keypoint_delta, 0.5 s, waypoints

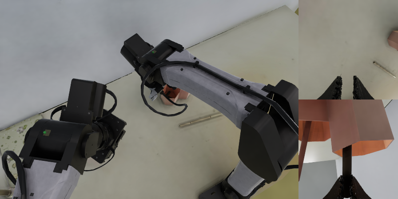R 96 548 365, 48 65 59, -67 -16 72, 9. L -83 525 141, 21 94 29, 51 -35 79, 15. Camera 700, 0 91 41, 100 0 0

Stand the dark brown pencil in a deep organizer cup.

R493513502499490513511492500 L502499500494504496498500504
